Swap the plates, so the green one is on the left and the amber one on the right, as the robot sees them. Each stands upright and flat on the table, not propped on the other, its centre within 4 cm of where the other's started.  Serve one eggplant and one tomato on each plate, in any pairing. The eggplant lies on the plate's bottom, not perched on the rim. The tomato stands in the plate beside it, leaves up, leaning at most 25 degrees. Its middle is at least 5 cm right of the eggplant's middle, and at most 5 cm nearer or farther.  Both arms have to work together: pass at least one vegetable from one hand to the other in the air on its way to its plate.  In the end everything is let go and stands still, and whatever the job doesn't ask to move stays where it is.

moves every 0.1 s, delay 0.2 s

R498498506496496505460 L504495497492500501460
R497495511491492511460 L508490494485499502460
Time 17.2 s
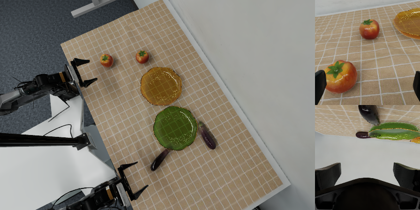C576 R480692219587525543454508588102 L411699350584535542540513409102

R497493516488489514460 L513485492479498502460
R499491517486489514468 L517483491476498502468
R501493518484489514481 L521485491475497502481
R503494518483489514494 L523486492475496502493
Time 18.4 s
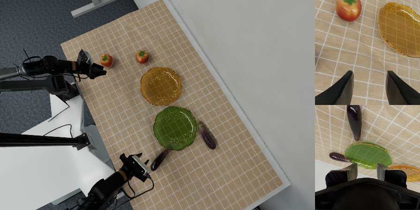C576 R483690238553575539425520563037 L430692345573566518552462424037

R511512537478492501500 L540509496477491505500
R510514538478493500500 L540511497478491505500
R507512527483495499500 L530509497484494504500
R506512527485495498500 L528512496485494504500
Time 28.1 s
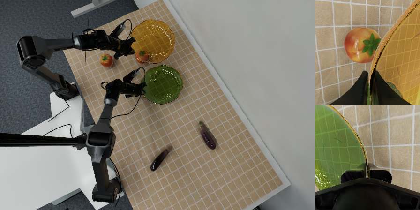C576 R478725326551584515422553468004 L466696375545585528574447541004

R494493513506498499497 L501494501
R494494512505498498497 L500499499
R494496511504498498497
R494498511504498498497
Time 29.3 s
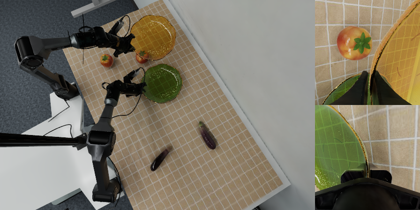C576 R478728329552583519422555471008 L467691375548583529572444542004

R495494505
R498493504
R499494503
R500496501
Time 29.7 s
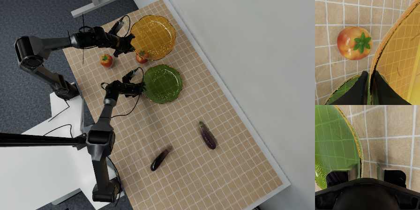C576 R476729330552583521423556469035 L467691375548583529572444542004

R500497500
R500498500
R500498500
R500498500
hold
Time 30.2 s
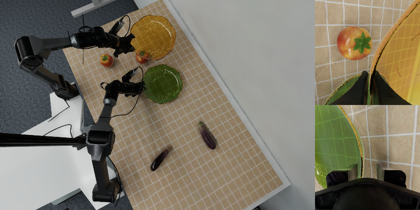C576 R476728330552583522423556469035 L467691375548583529572444542004

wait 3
R495488498
R490478496
R486468490 L506503493500503500498
R485463485500501499500 L513504486500507500498
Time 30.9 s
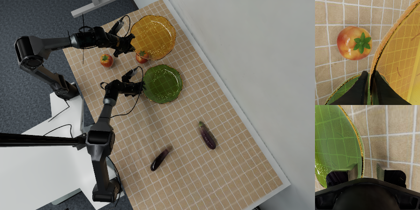C576 R475726330551583521423556469035 L467691375548583529572444542004

R488469484 L516505484500508500498
R493473477499502500500 L522507478500510500498
R497475470 L526509474499512500498
R499475465498503500500 L529510471499513500498
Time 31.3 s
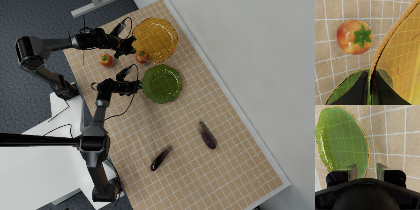C576 R471714327552582522423557471035 L469692372549583526574445538004

R502477463499504500500 L530510467500515500498
R504480461499505500500 L530510464500515500498
R505483460499504500500 L530510463500516500498
R505489472499503500500 L522508473500511500498
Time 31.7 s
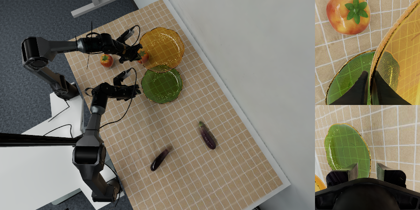C576 R470705316552583520422556473035 L476695362551584518580446527004

R505491471499503499500 L521509472500511499498
R507492466499504499500 L522510469500512499498
R508490459498504499500 L525511463500514499498
R509492470499503499500 L520508471499511499498
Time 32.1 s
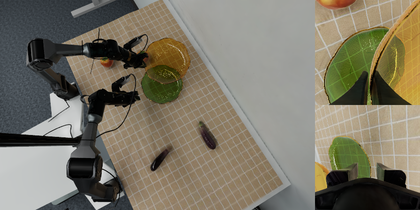C576 R470700306552583519420556476035 L482697352552585510583447515004

R509493469499503499500 L518508470499511499498
R509494464499504499500 L519509467500512499498
R509494458499504499500 L521511460500514499498
R508496469499503499500 L517509468500511499498
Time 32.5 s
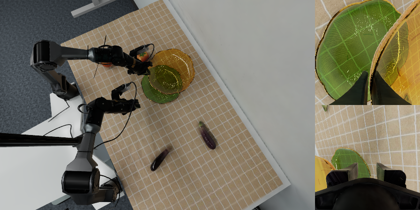C576 R471697296553583517419555478035 L487700342553585502584447504004

R507497468499503498500 L515509468500510499498
R507499464499503498500 L515510465500511499498
R507499457499504498500 L517511459500513499498
R507499469499503499500 L514509468499510499498
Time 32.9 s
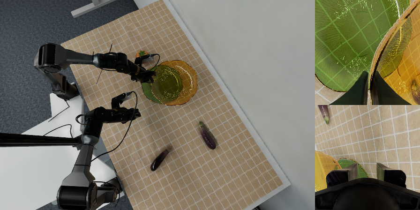C576 R472694284553584515419555481035 L491703331553585496584447493004

R507501469499503499500 L512509467499510499498
R506503465499503499500 L512510464499511499498
R506504458499504499500 L512511457500513498498
R505503469499503498500 L510510466500510499498
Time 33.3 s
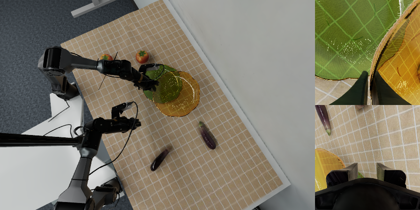C576 R472693273554583513418555484035 L495705321552584489583447482004

R505502484 L508511466499510499498
R505502494 L508513465499510499498
R504502497 L509515459499512498498
R504502497 L507512467499509498498
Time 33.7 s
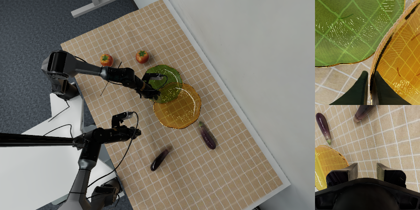C576 R473694265554583511418555487035 L496708309551584482579446472004

R504502497 L506518469499509499498
R504502497 L505522472499507499498
R503501498 L505525473500507498498
R502500499 L504523476500506499498
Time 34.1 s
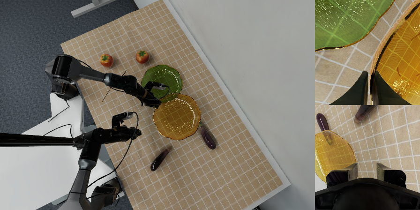C576 R473694264555583511418556486035 L497713299549584476575445464004

L503522485500504499498
L501522492
L501520496
L500519498
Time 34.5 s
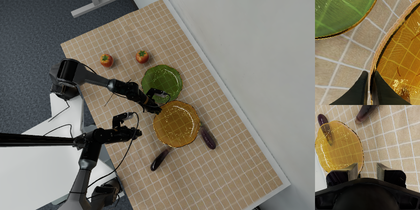C576 R474694264555583510419556486035 L498719293549583472572444458004

L499518497
L498517498
L498517498
L498517498
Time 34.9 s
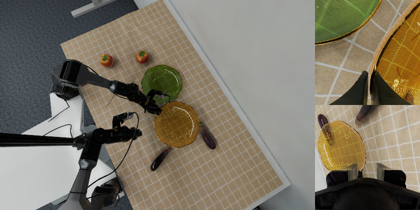C576 R474694264555583510419556486035 L499723293549582472571443458004

L497515497
L497512498
L497510498
L498509497
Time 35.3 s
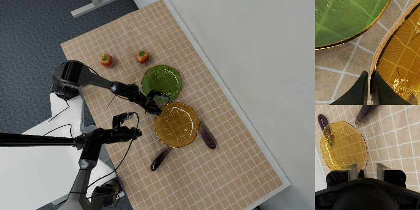C576 R474694264555583510419556486035 L499726293549582472571443458004

L498508498
L498508498500499502534
L498508497500499502534
L497507498500500502524
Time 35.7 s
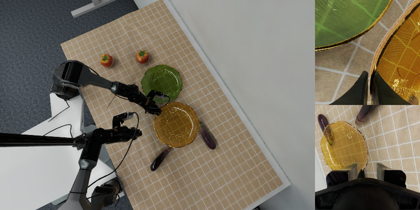C576 R474694264555583510419556486035 L499726293550582472571443458008

L496508498500501502505
L497507500
L497505500
L497503500
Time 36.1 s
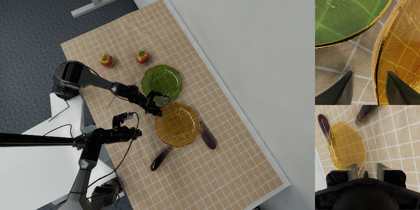C576 R474694264555583510419556486035 L499727292550582472571443459036

L498502500
L498502500
L498502500
L498502500
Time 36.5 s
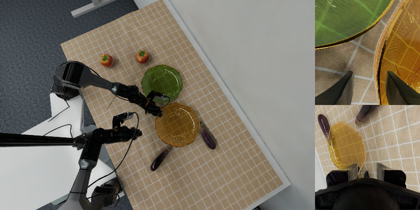C576 R474694264555583510419556486035 L499727292550582472571443459036

hold
hold
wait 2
R514504505496497503537
R527507510493495505537
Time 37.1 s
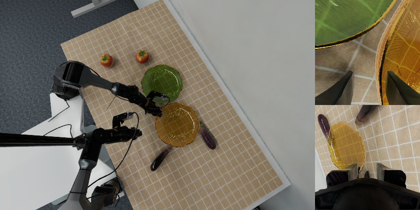C576 R474694264555583510419556486035 L499727292549582472571443459036

R525507511493494505522
R527507514495493505500
R531508513495493505500
R538508514495492506500
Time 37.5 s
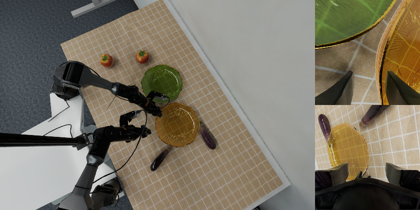C576 R482695264552585506417552480071 L499728292549582472571443459036

R540509512496491506500
R541508509497491505500
R542508508498492504500
R531506507499494503500
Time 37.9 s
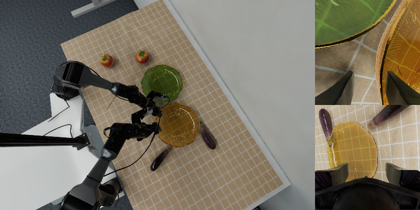C576 R494698266547588503416546470071 L498728292549583472571444459036

R531506505500494502500
R534506503500494502500
R541506501500494502500
R531504502500495501500
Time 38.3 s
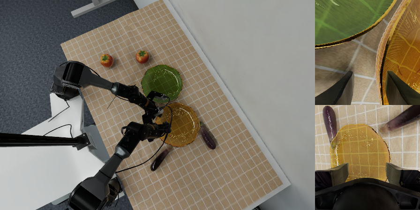C576 R506700266544590503417542464071 L498728292549583472571444459036

R531504500501495500500
R534505497501495500500
R539505495501494500500
R532504497501495500500
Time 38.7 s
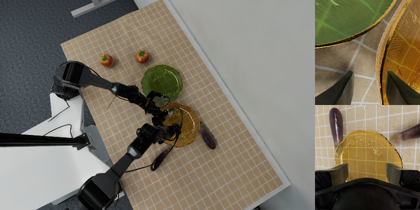C576 R517702263543590504418541459071 L498728292549583472571444459036

R527503498501496500500
R523503499502497499500
R522502498502497499500
R519502499502497499500
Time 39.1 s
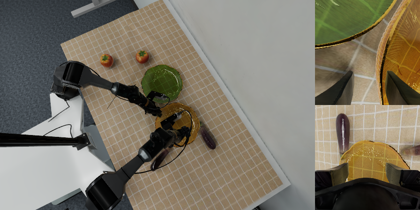C576 R527703260543590505420540454071 L498728292549583472571444459036

R516501500
R513501502
R512501502
R511501503502499499500
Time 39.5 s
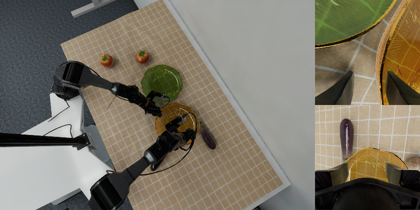C576 R533704257543590505422540452071 L498728292549583472571444459036

R511501503
R511501503
R509500503
R506500504
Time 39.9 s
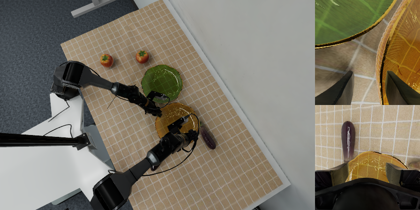C576 R536704256543590505422540452071 L498728292549583472571444459036

R504500506
R503500507
R503500506
R503499506
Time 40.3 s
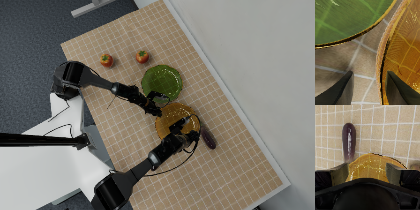C576 R537705255543590505422540451071 L498728292549583472571444459036

R502499505
R501500503
hold
hold
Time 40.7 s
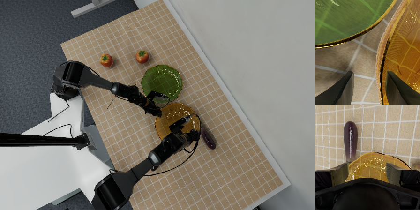C576 R537704257544590507423541452071 L498728292549583472571444459036

hold
hold
R515503500
R530505500
R527505499
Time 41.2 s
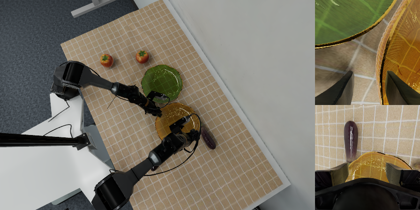C576 R538705257544590507423542452071 L498728292549583472571444459036

R528507496
R530510495
R531510494
R532515492
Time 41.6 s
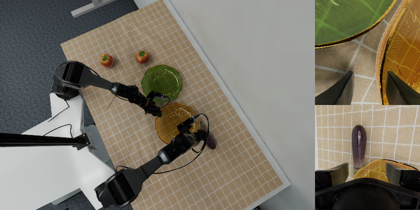C576 R548706257545589508423543453071 L498728292549583472571444459036

R533519492
R529519493
R525523493
R520524495498499501500
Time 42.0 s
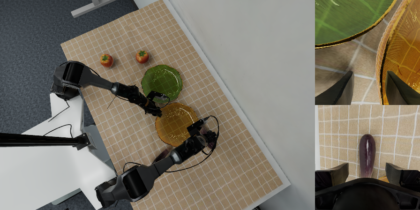C576 R560712256545589508423543453071 L498728292549583472571444459036

R516523496
R513518497
R510514499
R508511500
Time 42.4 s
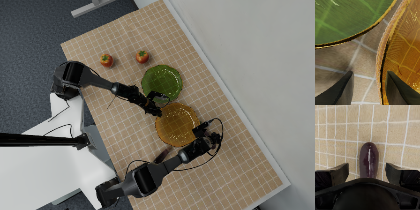C576 R567720254543590507423541451071 L498728292549583472571444459036

R505510501
R504508501
R504507500
R504506500
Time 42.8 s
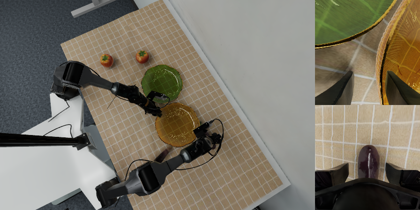C576 R569725254543590507423541451071 L498728292549583472571444459036

R504506500
R504506500
R503503499501500499494
R502501499500500499494
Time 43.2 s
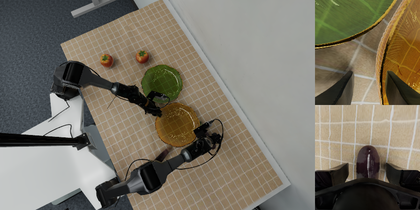C576 R570728254543590507423541451071 L498728292549583472571444459036

R500501498500500500488
R498502498500500501488
R498502498499500501488
R498502498499500501488
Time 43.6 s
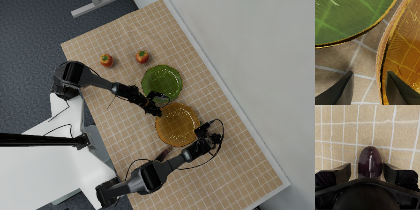C576 R571728254544589508423542452059 L498728292549583472571444459036

R498502499500500501488
R498502499499500501488
R498501499499500501488
R499501499500500500488
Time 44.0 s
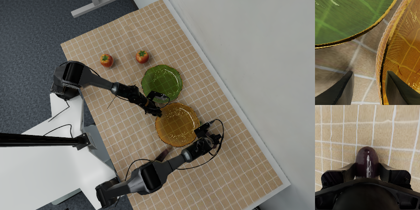C576 R571728254544589508423542452045 L498728292549583472571444459036

R499501499500500500488
R499501500500500500494
R499500499500500500494
R499500500500500500494
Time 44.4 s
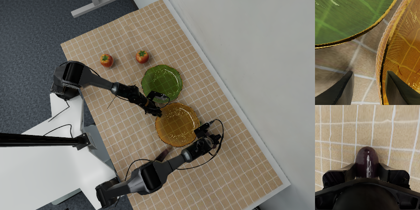C576 R571728254544590508423542452043 L498728292549583472571444459036

R499500500500500500504
hold
hold
hold
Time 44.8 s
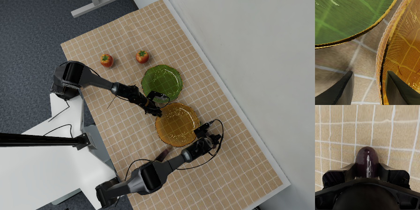C576 R570728254544590508423542451043 L498728292549583472571444459036

hold
R508488503
R516478507499501500500
R516465512500500499500
R511458516502498498500
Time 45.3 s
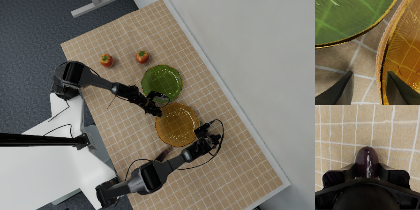C576 R571727254543590507423541451043 L498728292549583472571444459036

R505461518502497499500
R496463521503495498500 L497493502
R488465525504494498500 L494486504
R483464529505493497500 L492480504
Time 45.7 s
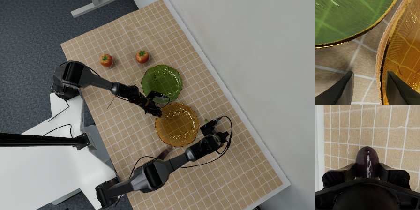C576 R576715257545589508424542451043 L498728292549583472572444459036

R487468524504494497500 L495479504
R478462528506492496500 L488467509500501499500
R468456532507490495500 L480458514500502499500
R457449536509488493500 L470447517499507499540
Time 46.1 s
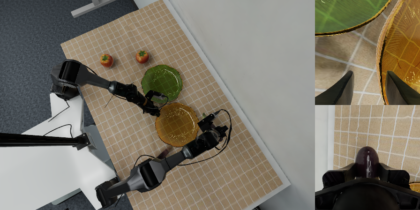C576 R571707264545588514427545448043 L495724292548583471572444458036

R453445540511487492500 L464442517498511497540
R448448536511487492500 L460443513496516495530
R445451531511488492500 L458443507494519493511
R450459523511490493500 L465451502494518491500
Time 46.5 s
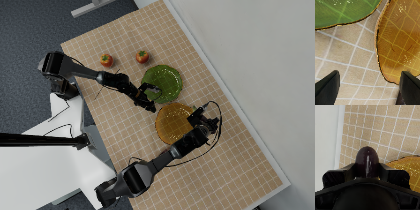C576 R557693273546585525436552443043 L486709297546582466568443454074

R456465518510491493500 L471458498494515491500
R461469515509492494500 L476464497495513491500
R472476512507495495500 L483474497496509493500
R471477509507495495500 L484474497496509492500
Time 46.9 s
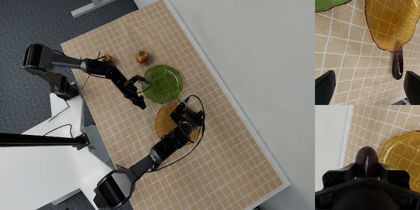C576 R540682280547580538446560441043 L475694299544576452554435446080

R467478508508494495500 L483473497496509491500
R461476507509494495500 L480469496496510490500
R470478507508495496500 L484474496497508492500
R469480505508495495500 L485474496497508491500
